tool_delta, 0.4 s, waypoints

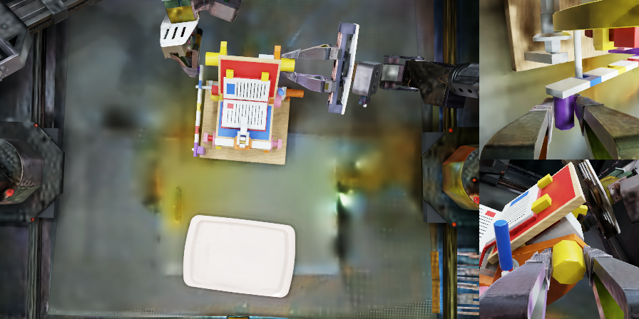R 78 689 196, -100 2 8, 7 -42 91, 23. L -95 765 210, 21 75 -62, -9 -62 -78, 13. Camera 846, -1 100 4, 100 1 0

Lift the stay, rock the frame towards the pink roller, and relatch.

R500500500500500500477 L498493506494500499487
